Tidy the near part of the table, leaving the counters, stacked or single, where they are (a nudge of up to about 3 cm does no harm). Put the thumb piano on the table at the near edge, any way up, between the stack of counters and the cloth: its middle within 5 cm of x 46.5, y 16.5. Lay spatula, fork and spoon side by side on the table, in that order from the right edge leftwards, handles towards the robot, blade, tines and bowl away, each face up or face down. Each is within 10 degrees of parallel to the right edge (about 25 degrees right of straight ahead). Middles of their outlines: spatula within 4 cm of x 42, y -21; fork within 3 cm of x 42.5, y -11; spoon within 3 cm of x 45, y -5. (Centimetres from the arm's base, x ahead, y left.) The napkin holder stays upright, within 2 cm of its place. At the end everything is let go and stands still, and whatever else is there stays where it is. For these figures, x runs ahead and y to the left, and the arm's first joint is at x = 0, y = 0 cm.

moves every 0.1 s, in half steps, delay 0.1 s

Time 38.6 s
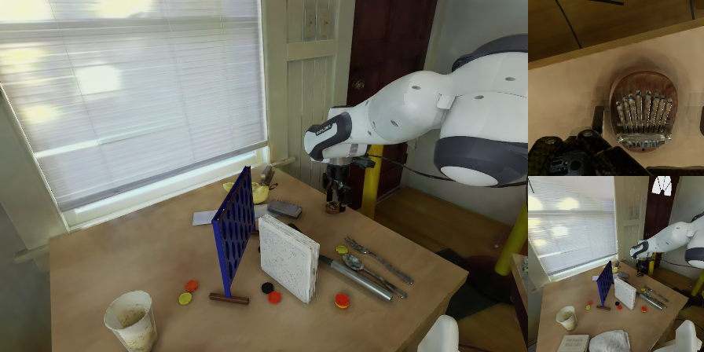C528 R553649454498600497535498406073e578537348

R500516509505498497500
R501512506
R503508505e485538485
R503504505503500496460e484540484
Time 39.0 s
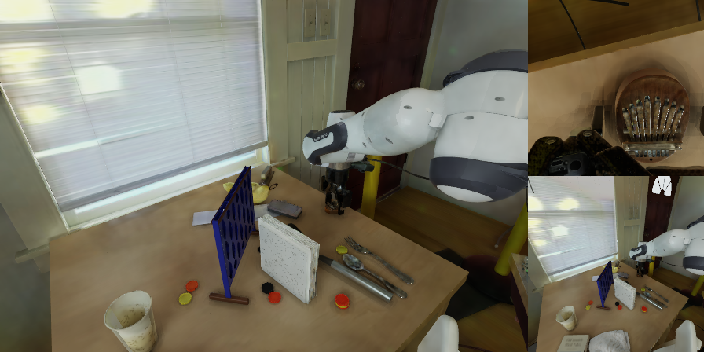C528 R552652454498600498536499407073e576542346

R506502506503500496460
R506506506504500495460
R505508504503500496460
R506506503503500496460e491530489
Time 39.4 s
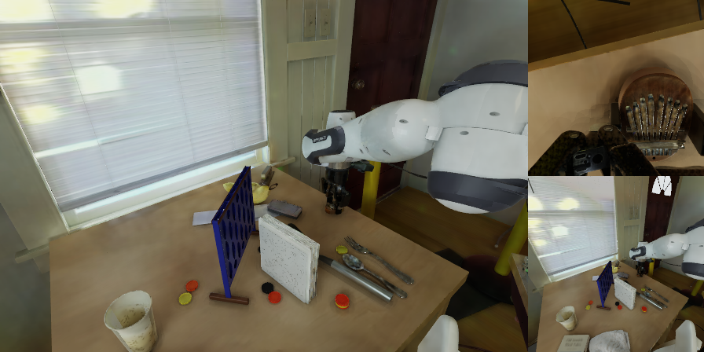C528 R552651455498600499536500407051e575546344

R508506502501500497460e492526490
R508506502501500497460
R505506502
R504494500
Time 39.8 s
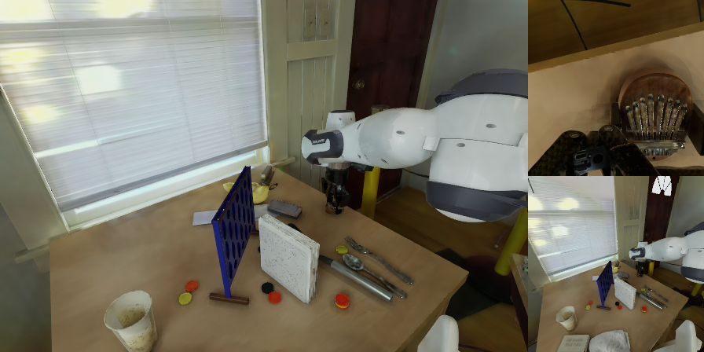C528 R552651455499600499536500407051e574548343

R504482500
R502452492
R495420482e496472468
R488392470e495456455
